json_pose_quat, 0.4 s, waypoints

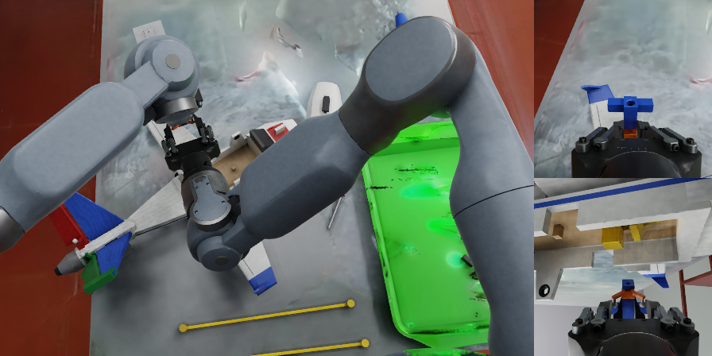R 606 9 112, 92 -5 -38, 4 100 -2, 45. L 626 8 108, 38 -4 -92, -5 -100 3, 18. Camera 113 41 900, 38 -16 -91, -38 -92 0
{"right": {"position": [0.606, 0.009, 0.112], "rotation": [0.556, 0.011, 0.831, -0.020], "gripper": 0.045}, "left": {"position": [0.626, 0.008, 0.108], "rotation": [0.018, 0.981, -0.019, 0.194], "gripper": 0.018}}

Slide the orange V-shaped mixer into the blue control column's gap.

{"right": {"position": [0.615, 0.008, 0.105], "rotation": [0.556, 0.012, 0.831, -0.021], "gripper": 0.000}, "left": {"position": [0.626, 0.008, 0.109], "gripper": 0.000}}
